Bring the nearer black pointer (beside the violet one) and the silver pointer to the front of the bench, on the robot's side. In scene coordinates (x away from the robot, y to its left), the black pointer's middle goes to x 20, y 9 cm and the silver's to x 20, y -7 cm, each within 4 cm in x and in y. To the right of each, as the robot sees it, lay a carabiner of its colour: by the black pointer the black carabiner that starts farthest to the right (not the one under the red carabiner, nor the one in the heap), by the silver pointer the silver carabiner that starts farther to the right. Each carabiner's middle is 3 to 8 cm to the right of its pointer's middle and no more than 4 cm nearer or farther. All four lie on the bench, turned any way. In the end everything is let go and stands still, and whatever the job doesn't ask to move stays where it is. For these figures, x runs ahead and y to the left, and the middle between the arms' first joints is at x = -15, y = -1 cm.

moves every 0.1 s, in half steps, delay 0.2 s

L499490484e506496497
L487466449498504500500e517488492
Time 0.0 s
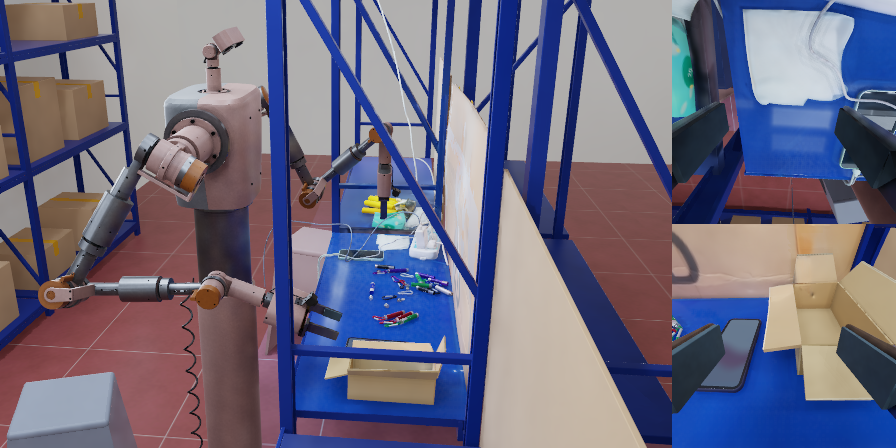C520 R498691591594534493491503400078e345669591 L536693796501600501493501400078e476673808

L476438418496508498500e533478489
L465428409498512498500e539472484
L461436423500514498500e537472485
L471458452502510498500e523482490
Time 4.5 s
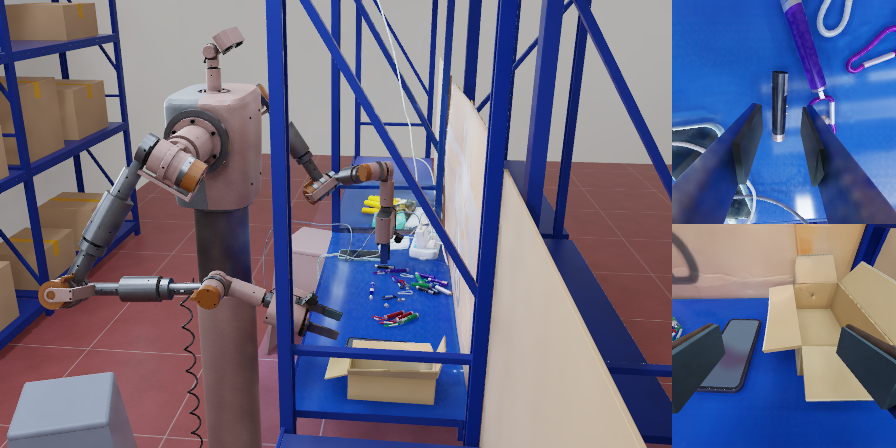C520 R498691591594534493491503400078e345669591 L534712735500600499476499403027e488664798

L500520502
L498516500
L500512500
L500514500
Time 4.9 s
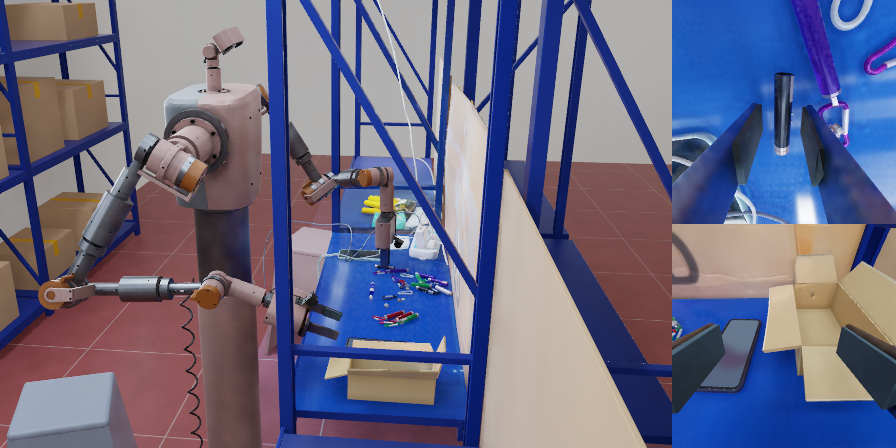C520 R498691591594534493491503400078e345669591 L534717736500600499476499403027e486665799

L500510502500500500495
L498504502502500500495
L500500500502500500492
L500500498500502500492
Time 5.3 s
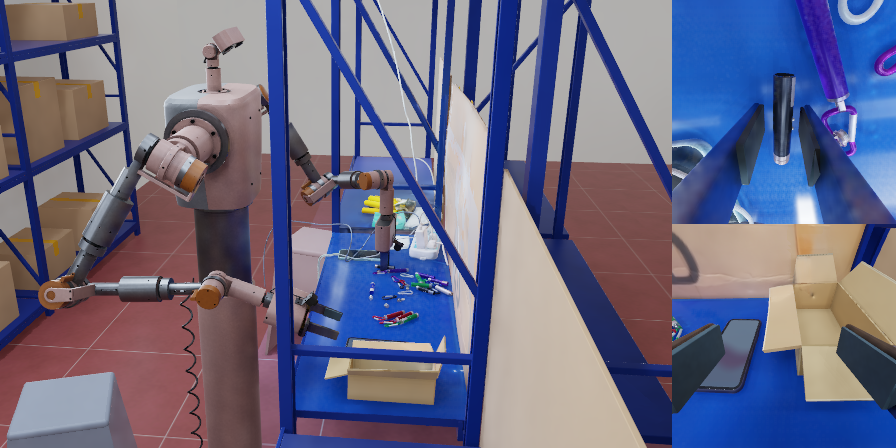C520 R498691591594534493491503400078e345669591 L534718736500600499476500403023e486666800

L500500500500500500492
L500500500500500500492
L500500500500500500494
L500500500500500500495
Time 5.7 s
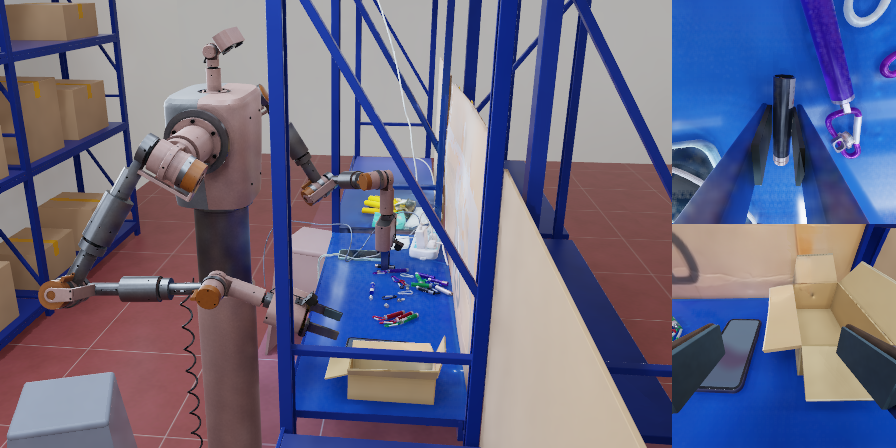C520 R498691591594534493491503400078e345669591 L534718737501600500476500403013e486666799

L500500500500500500495
L500500500500500500495
L500490500500500500506
L500478500
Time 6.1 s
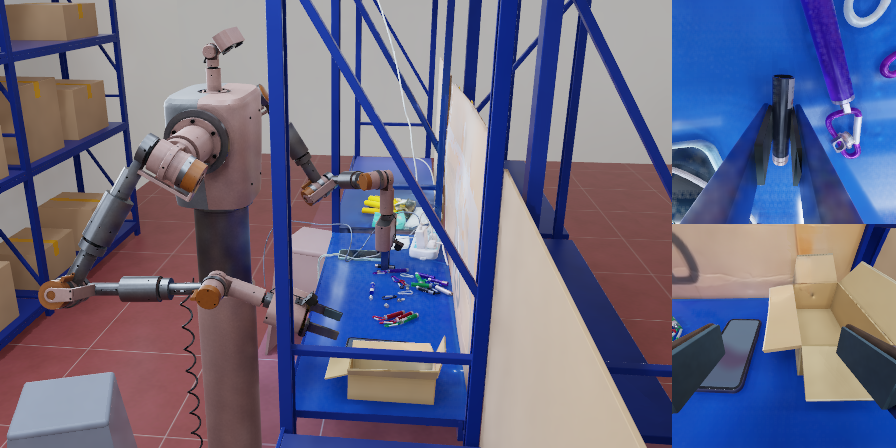C520 R498691591594534493491503400078e345669591 L534718737501600500476500403011e486666799

L500474500
L502472500
L502472500
L500472500
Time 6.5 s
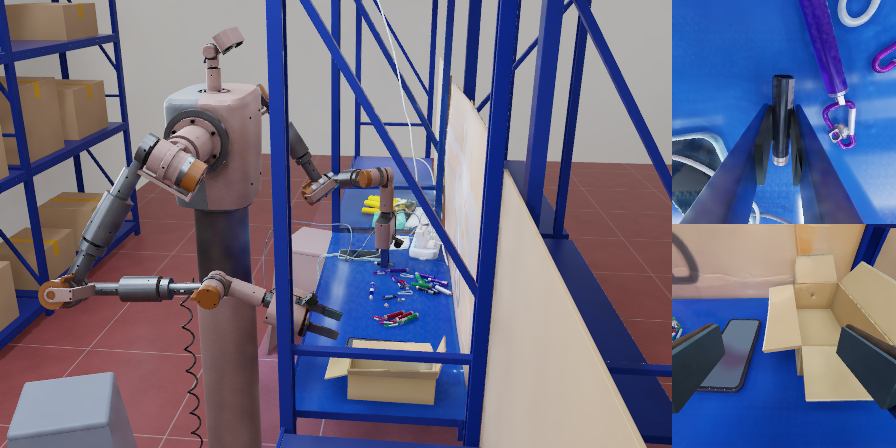C520 R498691591594534493491503400078e345669591 L534715737500600501475501403012e487665799

L500484500
L502496500
L500500500
hold
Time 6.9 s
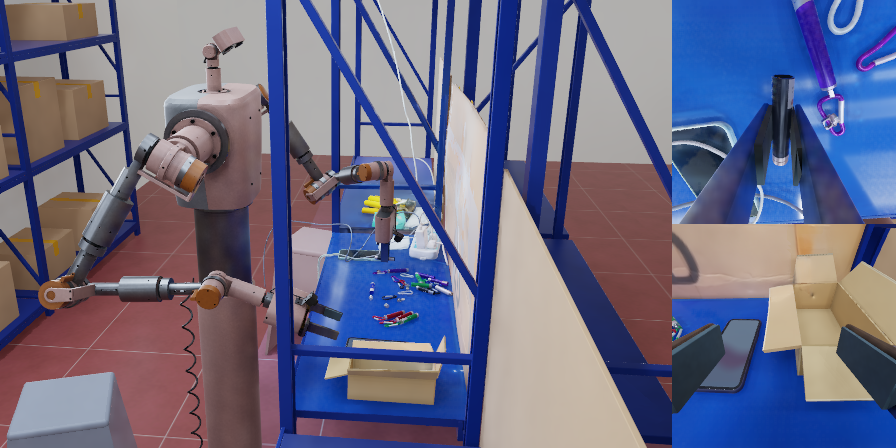C520 R498691591594534493491503400078e345669591 L534711737500600500475500403012e488664799

L487500489500510500500e495504492
L450506462502534502500e481518472
L409508432502560502500e465532447
L381504413500576502500e450540432
L379494411498576500500e445538429
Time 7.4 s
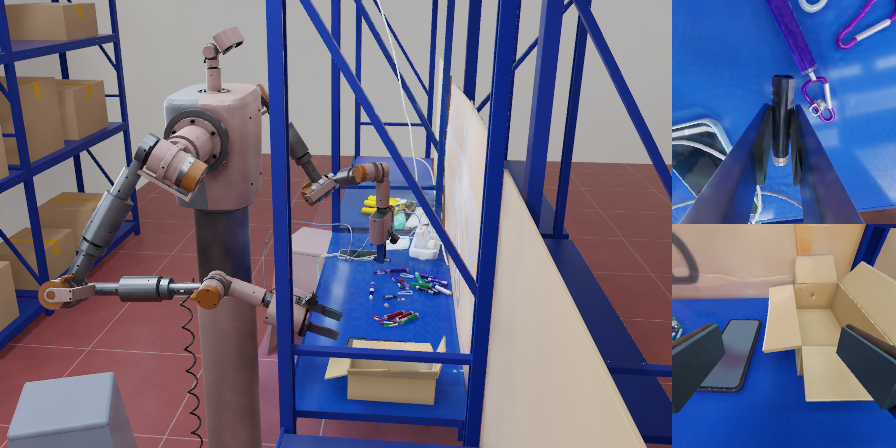C520 R498691591594534493491503400078e345669591 L528712732500600501459501409012e486666795

L396486423496564500500e450530438
L431488452496540500500e466518459
L470494479498514500500e484508481
L493498495
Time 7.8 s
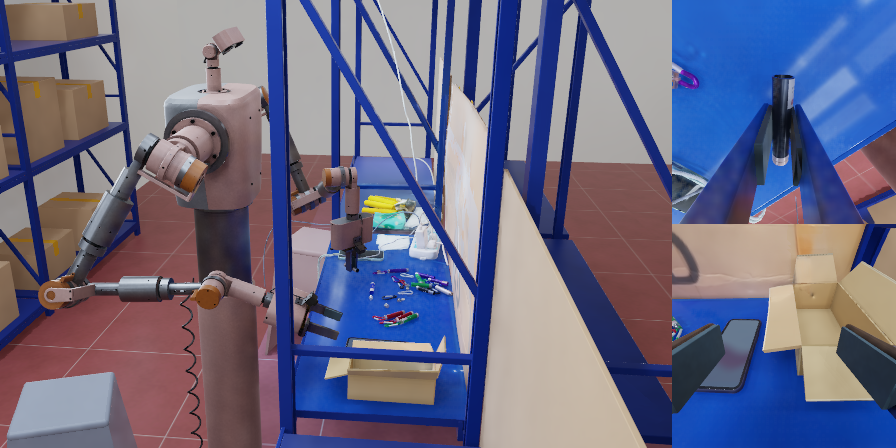C520 R498691591594534493491503400078e345669591 L504710714500600499418500443012e476673783

hold
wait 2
L500510500
L500522502
L498526504
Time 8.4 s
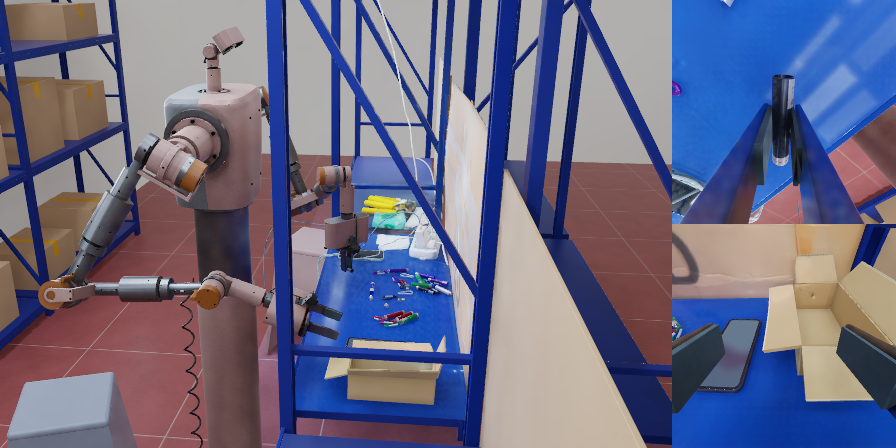C520 R498691591594534493491503400078e345669591 L503710714500600499417500444012e474674781

L500526502
L500524502
L498524502
L498520502
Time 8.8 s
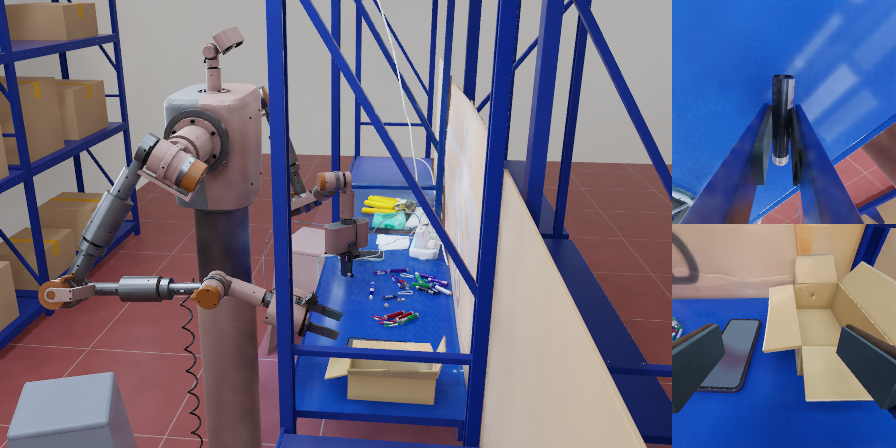C520 R498691591594534493491503400078e345669591 L503715714500600499417500444012e473675782

L500514500
L500506500500500500514
L500502500500500500514e491504495
Le493504495
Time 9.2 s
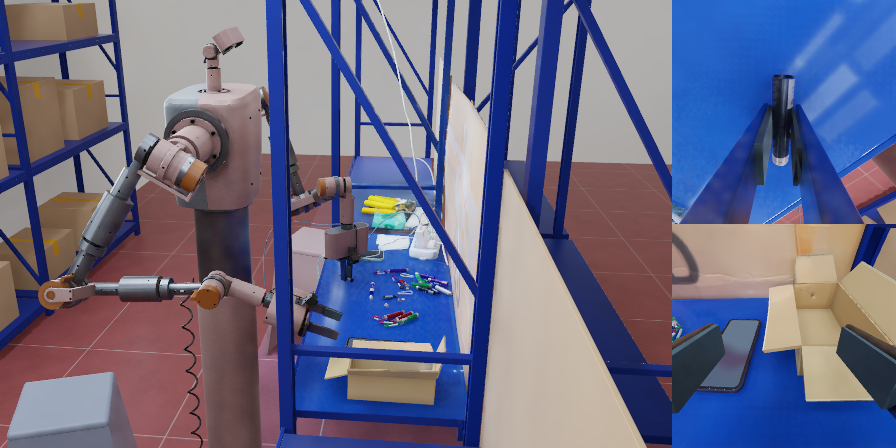C520 R498691591594534493491503400078e345669591 L503718714500600499418500443016e472676784

hold
hold
hold
L500488500
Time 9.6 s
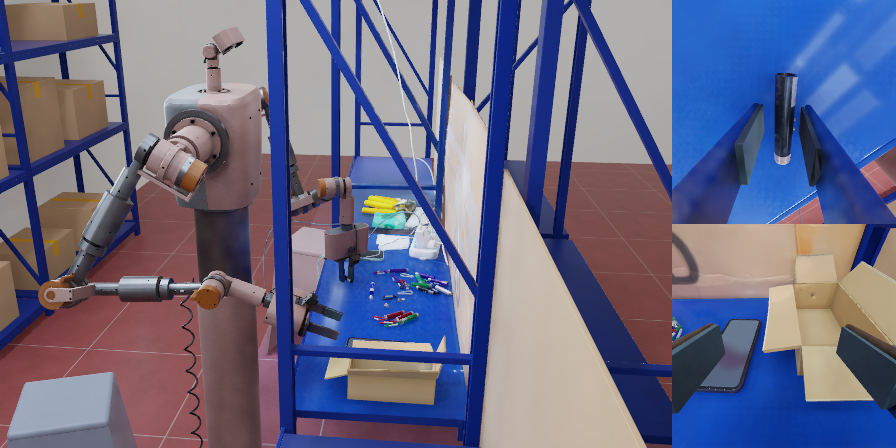C520 R498691591594534493491503400078e345669591 L503719715500600500417500444025e472676783

L500476500
L500482500
L500482498
L500474500
L502480500
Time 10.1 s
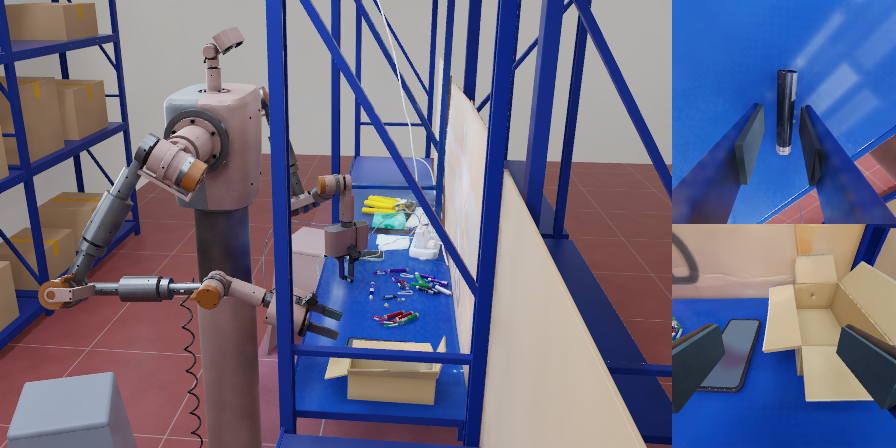C520 R498691591594534493491503400078e345669591 L503716715500600500417500444025e472676783

L502480498
L500474498
L500480498
L500480500
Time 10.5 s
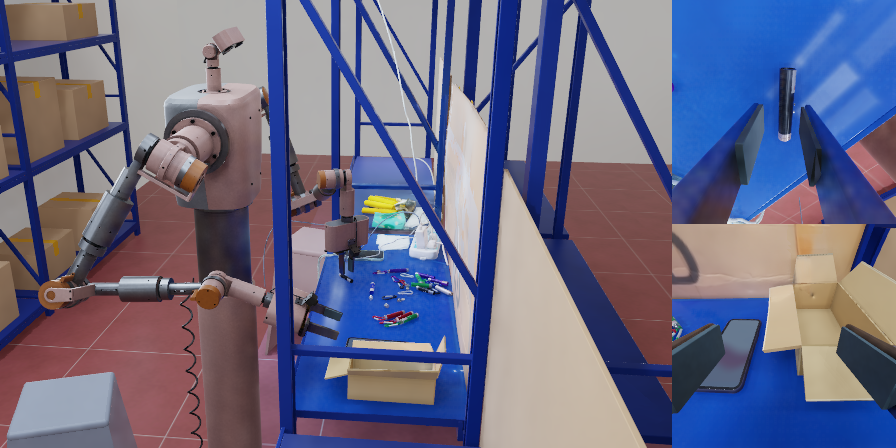C520 R498691591594534493491503400078e345669591 L503712715500600500417500444025e473675781

L500474500
L500480498
L500480498
L500474500e518486498
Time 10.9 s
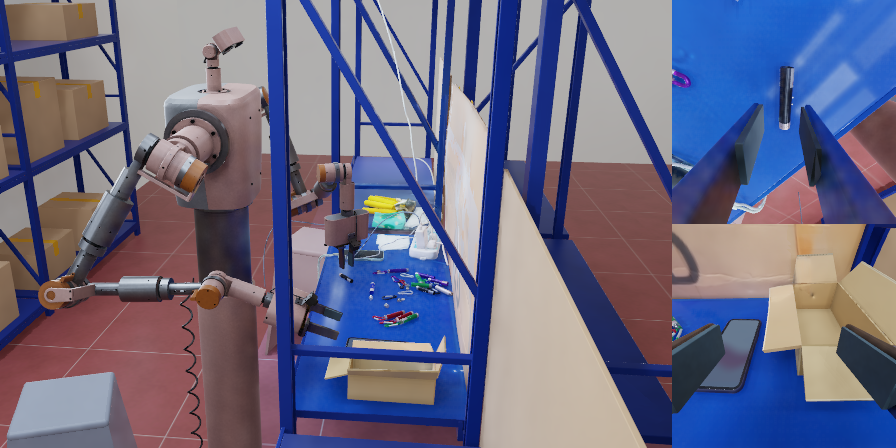C520 R498691591594534493491503400078e345669591 L503707715500600500417500444025e475673780

L502480500e518486502
L502492500
hold
hold
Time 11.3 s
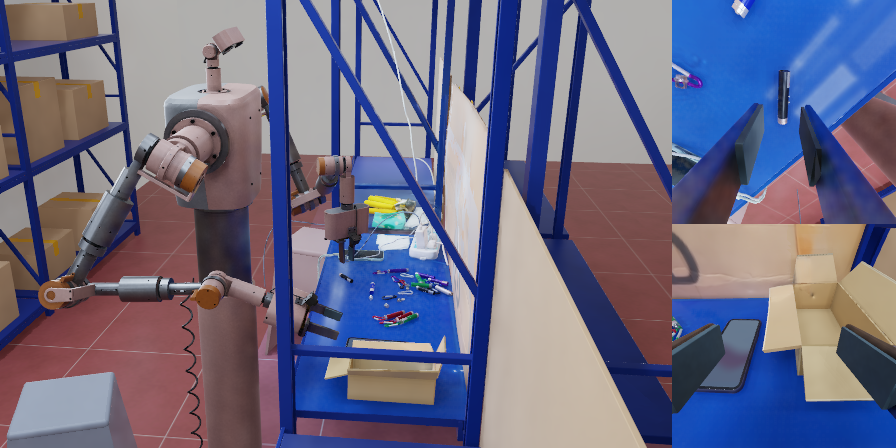C520 R498691591594534493491503400078e345669591 L503702714500600499417500444025e477672779

hold
L504502498e500500500
L517506488496496496500e500500504
L532514477489490493500e501502510
L549520467483488490500e501502514
L565522462481486486500e502502518
L581522460478484484500e502502518
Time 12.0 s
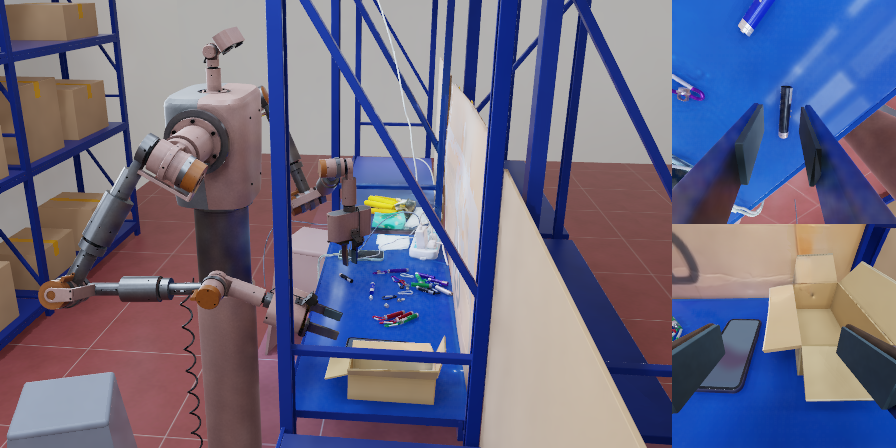C520 R498691591594534493491503400078e345669591 L507704711504600494419499441025e477672780

L593522461476482480500e500504522
L605518462474482478500e500504524
L609514468474484476500e500504526
L614506475473486472500e501504528
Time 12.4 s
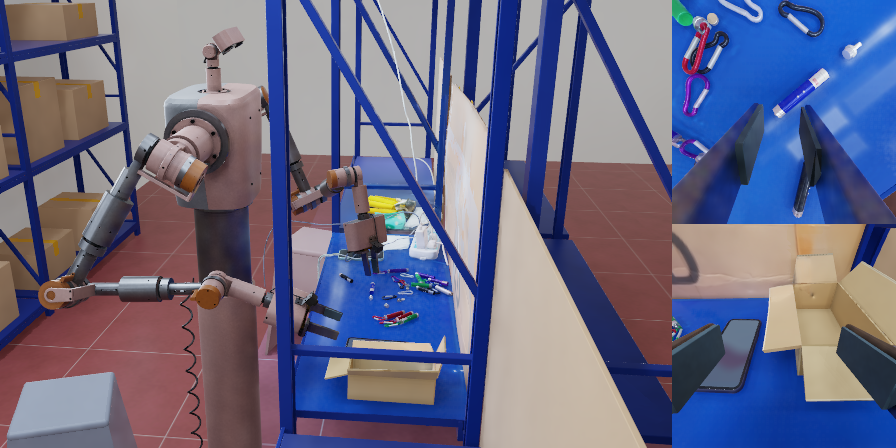C520 R498691591594534493491503400078e345669591 L528709701521595476428498430025e478672785

L613500481475488472500e501504528
L608496490477490472500e500502524
L598492497479492474500e500502524
L586488498482494476500e500500522
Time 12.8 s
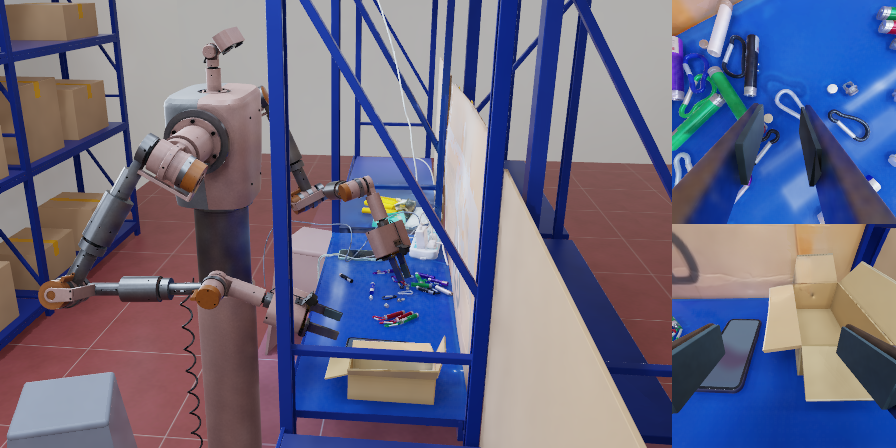C520 R498691591594534493491503400078e345669591 L549709696539584463434498425025e478673789

L572486501486496477500e500500518
L557486503488498481500e499500514
L541490504493498487500e501500510
L522494504495500492500e501500506
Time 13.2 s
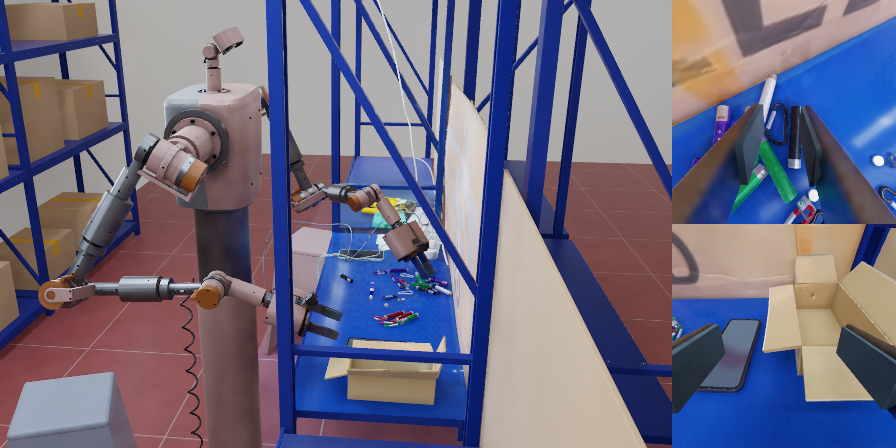C520 R498691591594534493491503400078e345669591 L567705695556569454437500423025e478673794

L508498501e500500502
hold
hold
hold
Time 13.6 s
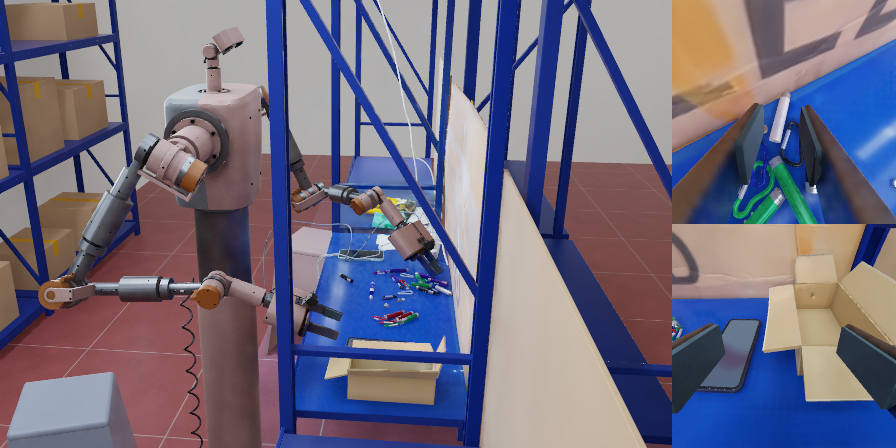C520 R498691591594534493491503400078e345669591 L570705696558566453437500422025e478673795

hold
L502502500
L502504498
L502504498
L502504498
L502504498
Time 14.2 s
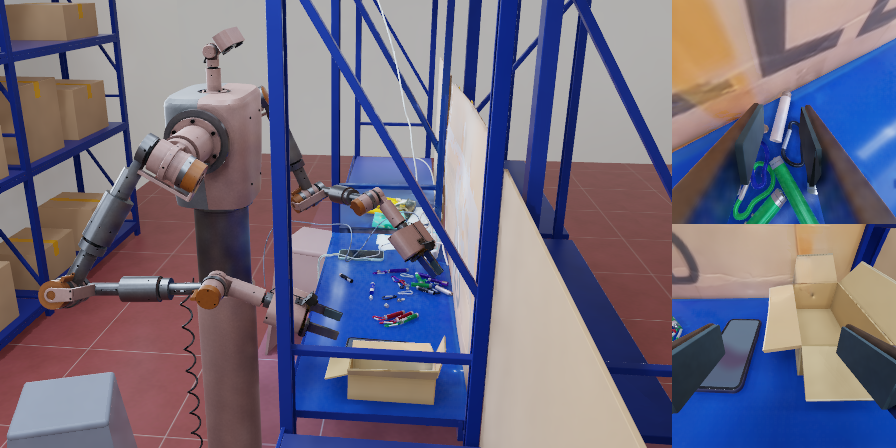C520 R498691591594534493491503400078e345669591 L571706696558567453437500422025e478673795

L504504500
L504504500
L502504498
L502504498
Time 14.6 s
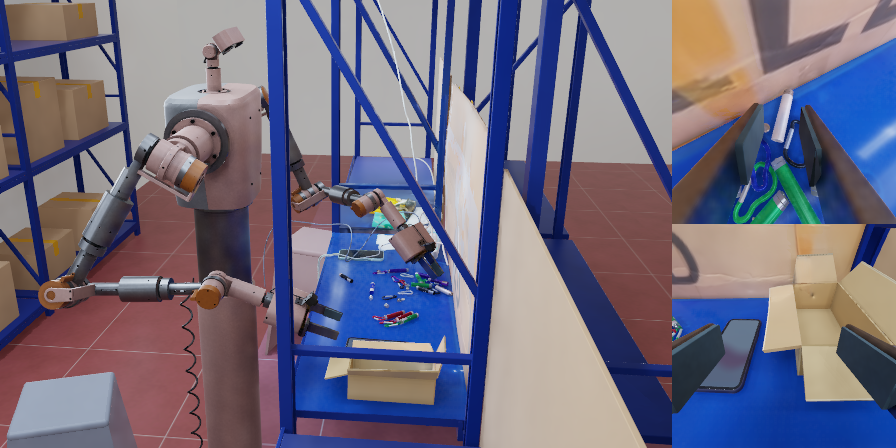C520 R498691591594534493491503400078e345669591 L571707697558567453437500422025e478673795

L502504498
L502504500
Le508494503
Le508494503
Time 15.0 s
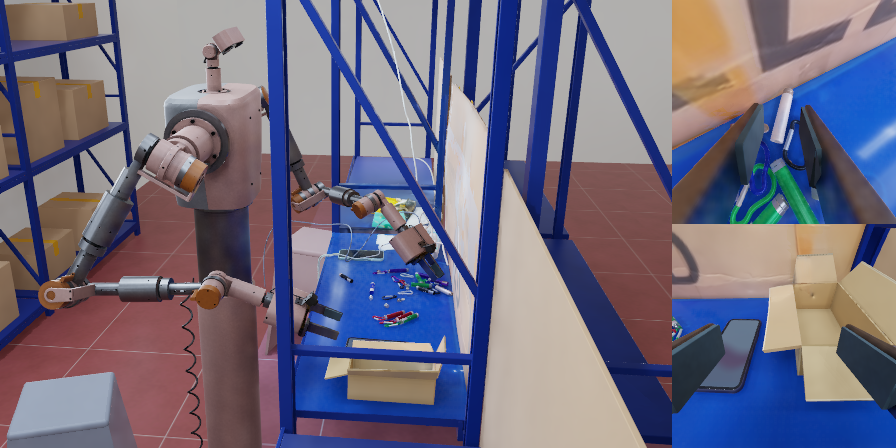C520 R498691591594534493491503400078e345669591 L571708696558567453437500422025e478673795

hold
hold
hold
L509506493
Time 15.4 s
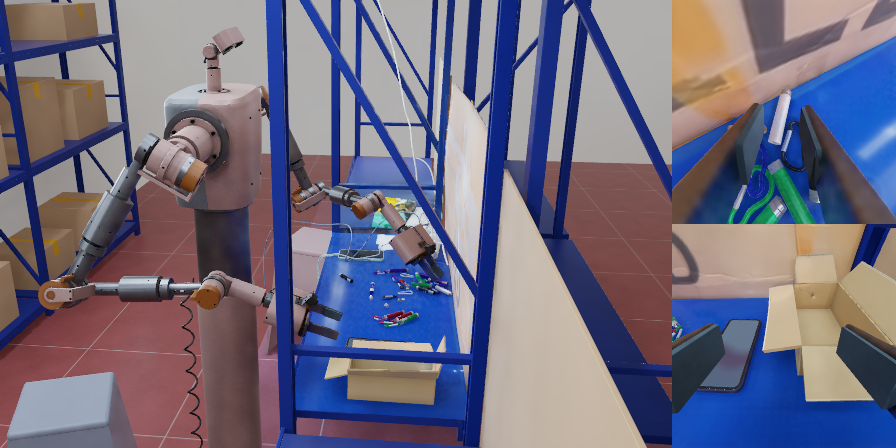C520 R498691591594534493491503400078e345669591 L571708696558567453437500422025e478672794

L517514488
L518514494
L511514491
L511520491
L509522493
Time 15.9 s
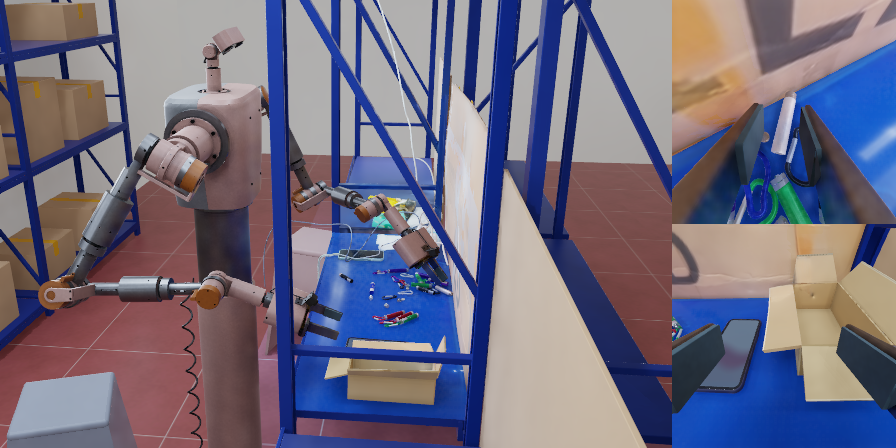C520 R498691591594534493491503400078e345669591 L575711694558567453437500422025e479672793

L509522493
L509522491e509492493
L506512495500502500495e510492499
L502504500502502500495
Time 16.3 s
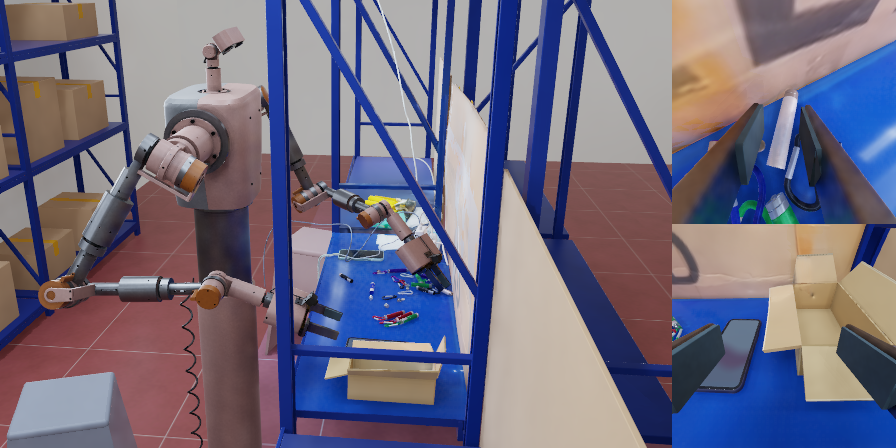C520 R498691591594534493491503400078e345669591 L576715693558567453437500422025e480671791

L500500500500500500492
L500500500500500500492
L500500500500500500492
L500500500500500500494
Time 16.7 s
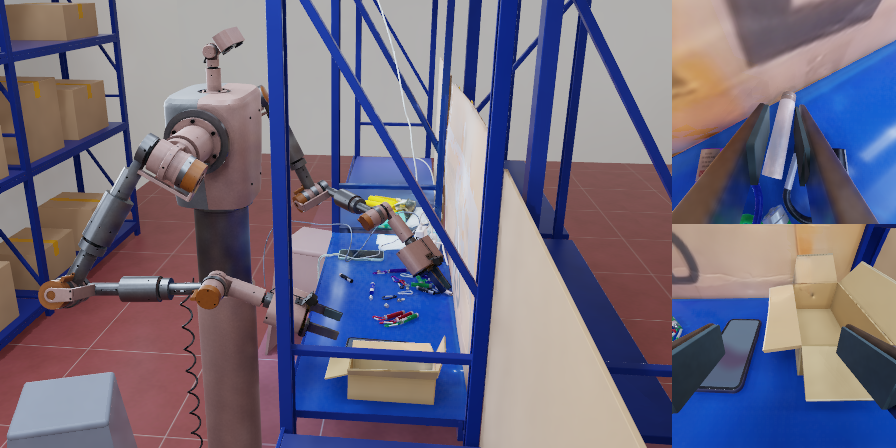C520 R498691591594534493491503400078e345669591 L577716692558567453437500423015e481670791

L500500500500500500495
L500500500500500500495
L500500500500500500495
L498490500500500500506
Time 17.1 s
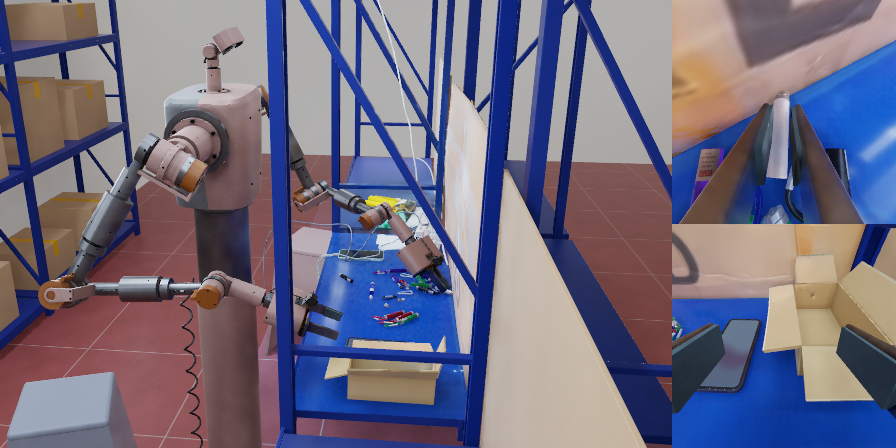C520 R498691591594534493491503400078e345669591 L577716692558567453437500423011e481670791

L494478501
L494482501
L494480499
L494476501
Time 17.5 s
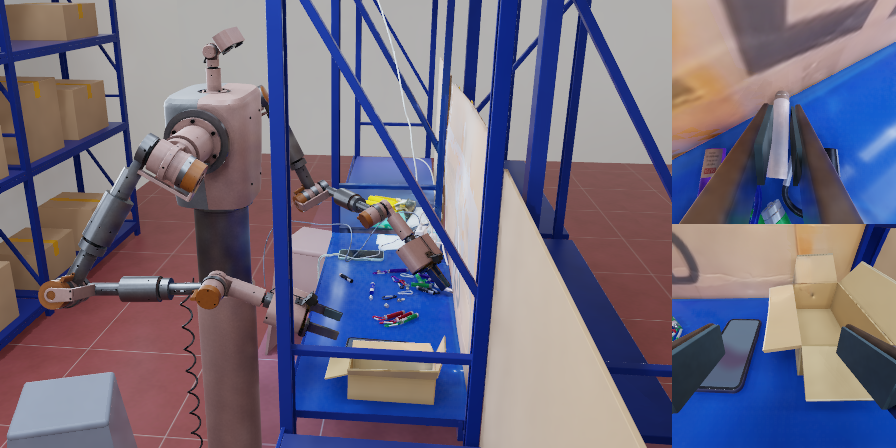C520 R498691591594534493491503400078e345669591 L576713692558566453437500423012e481670791

L496482500
L494482501
L492476501
L496482498
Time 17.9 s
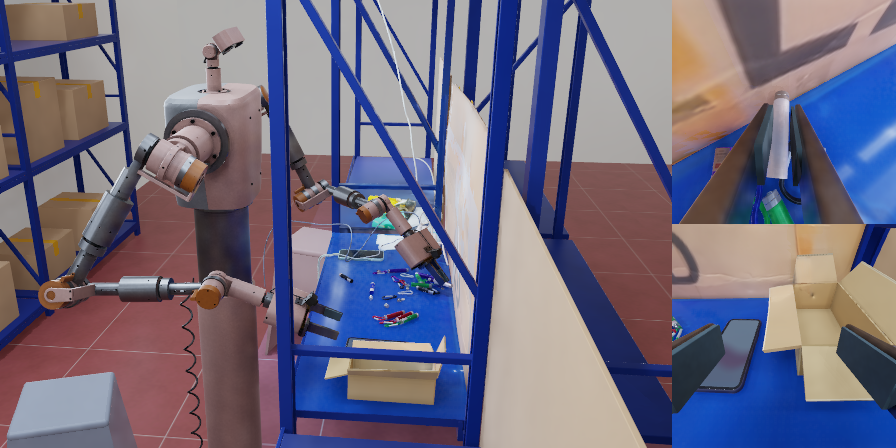C520 R498691591594534493491503400078e345669591 L575710692558567453436500423012e481670792

L496482498
L492474501
L494480501
L498492498
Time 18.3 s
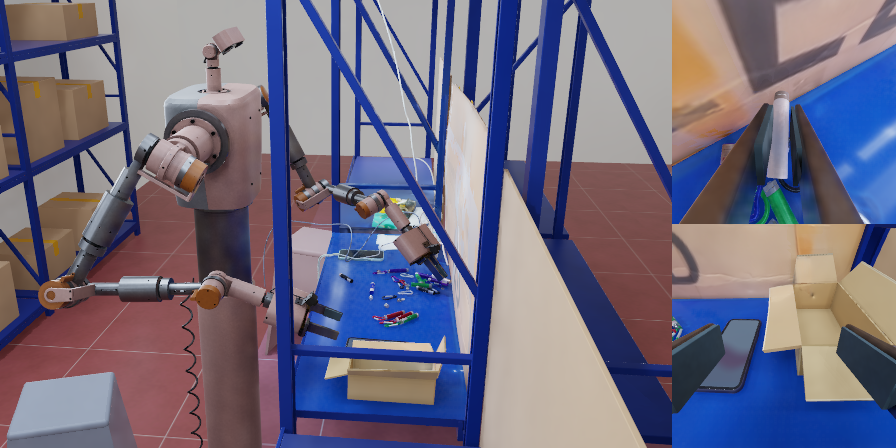C520 R498691591594534493491503400078e345669591 L574706692558567453437500423012e481670792

hold
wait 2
L479506492502504502500e492508499
L421520471504518502500e466528497
L352530445504532502500e429552497
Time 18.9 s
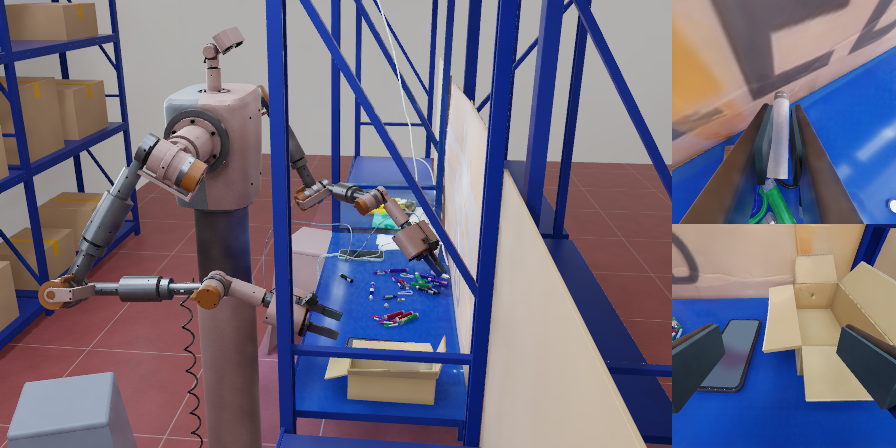C520 R498691591594534493491503400078e345669591 L573703692558567453436500423012e480671793

L295532435502542504500e399566493
L267516437500548504500e381566493
L266498447496546504500e373560492
L292480463492540505500e377546493
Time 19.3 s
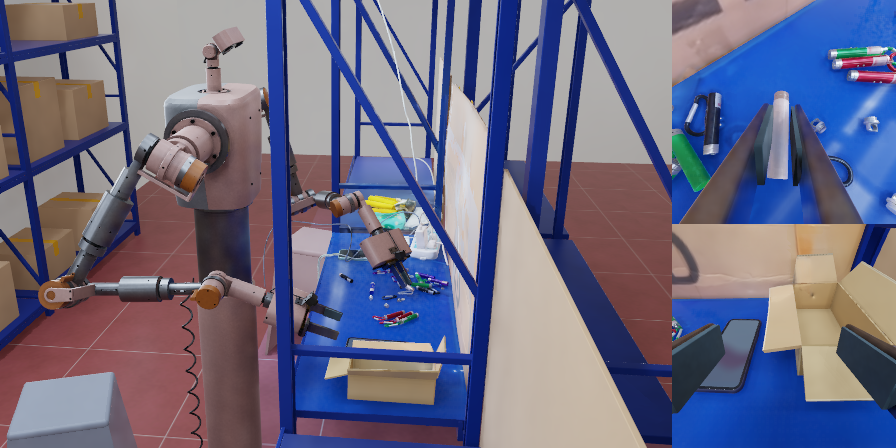C520 R498691591594534493491503400078e345669591 L534709681541569441416503446012e463681792

L337472479492530503500e397532496
L403478491494516503500e435518496
L459490496498506500500e472506499
L492498499
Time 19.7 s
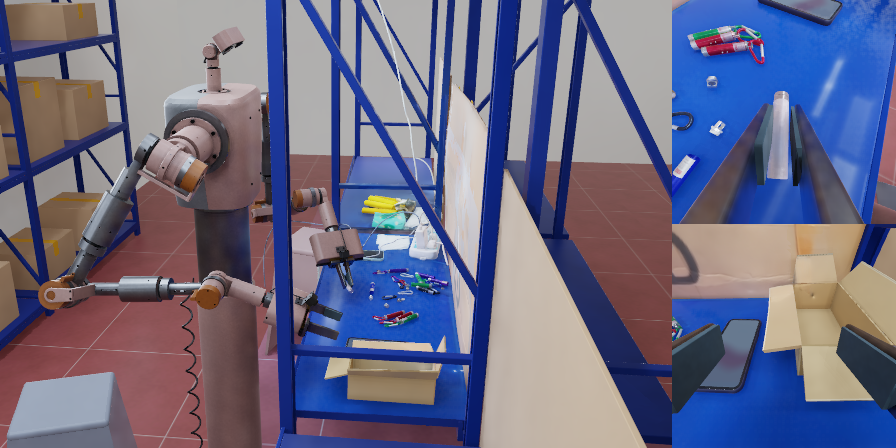C520 R498691591594534493491503400078e345669591 L502705675526567431406500465012e445689791

hold
hold
hold
L500508502
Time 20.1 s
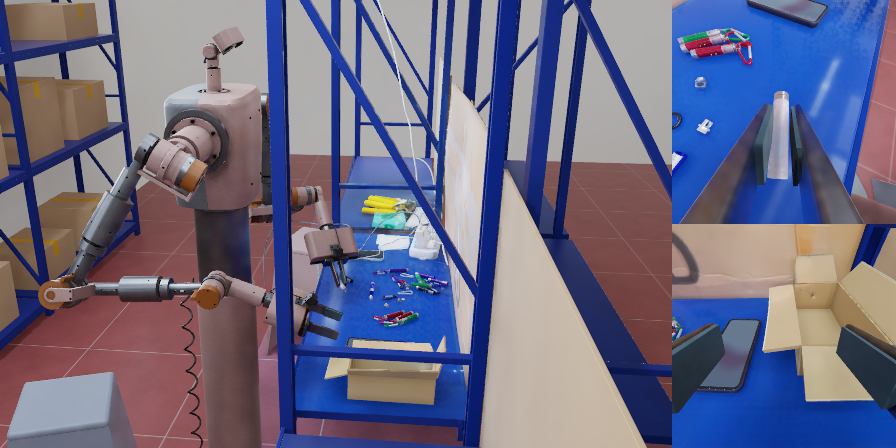C520 R498691591594534493491503400078e345669591 L500705675525567430406500467011e442689791

L500518502
L500524502
L498526502
L498526502
L500524500
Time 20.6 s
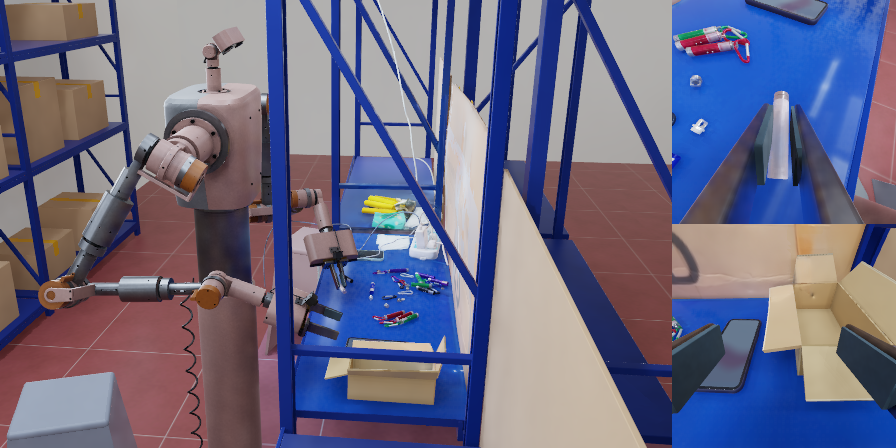C520 R498691591594534493491503400078e345669591 L499707675525567430406500467011e441690792

L500524500
L500524502e482504498
L498524502e480504498
L498524500
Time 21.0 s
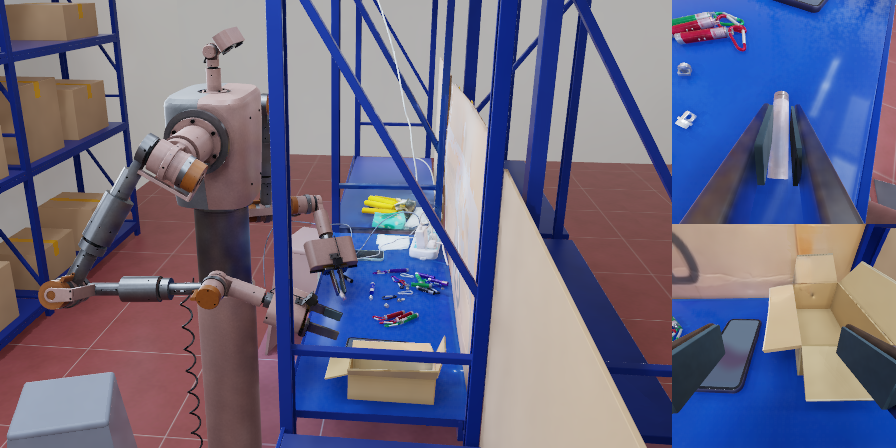C520 R498691591594534493491503400078e345669591 L500713675525567430406501467011e439690793

L500514500
L500510502
L500510500
L500506500500500500517
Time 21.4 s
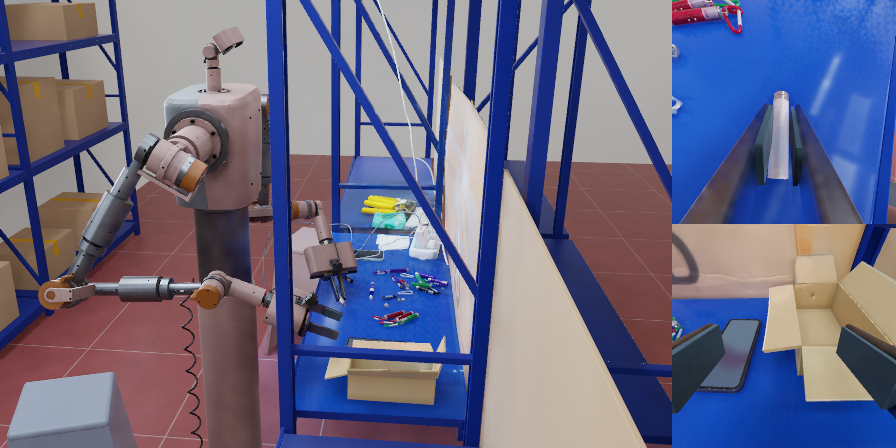C520 R498691591594534493491503400078e345669591 L499716675525567430406501467011e437690793

L500502500500500502517
L500500500500500500505
hold
hold
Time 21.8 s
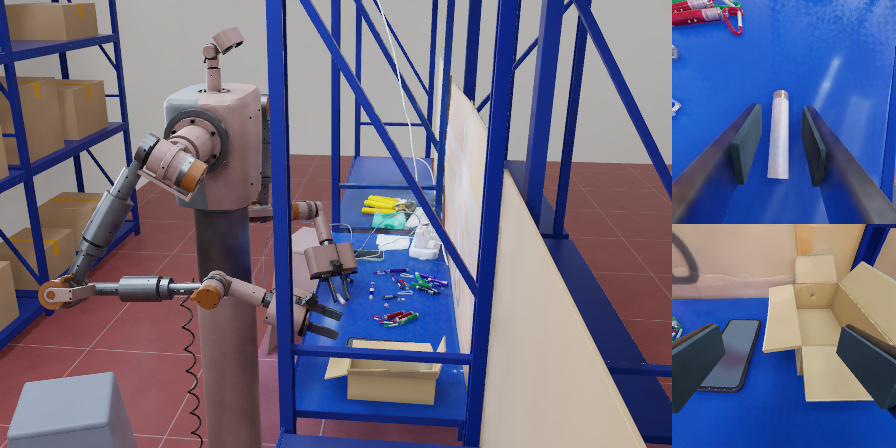C520 R498691591594534493491503400078e345669591 L500716675525566430406500467028e437691793

hold
L500488500
L500478500
L500474500500500500521
L500472500500500500521
L500472500498500500534
